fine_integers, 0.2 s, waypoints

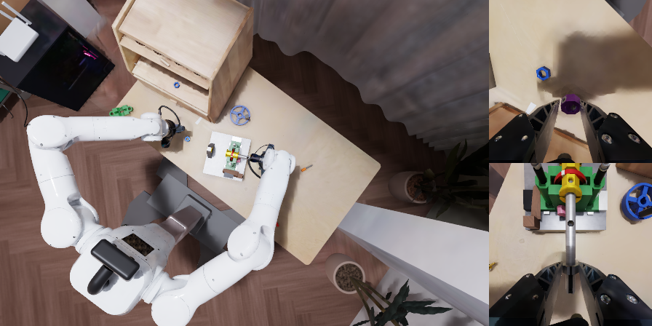R 531 -176 99, -7 17 -98, 92 38 0, 26. L 421 252 37, 19 1 -98, -58 81 -10, 32. Camera 429 -148 1280, 4 3 -100, 58 -81 0
53067,-17633,9854,-16577,-24849,-1484,2585,42144,25173,3711,-9223,28095,-690,3164

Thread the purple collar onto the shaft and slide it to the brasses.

53099,-17667,9862,-16693,-24814,-1525,0,42713,26027,3170,-8022,27584,393,0
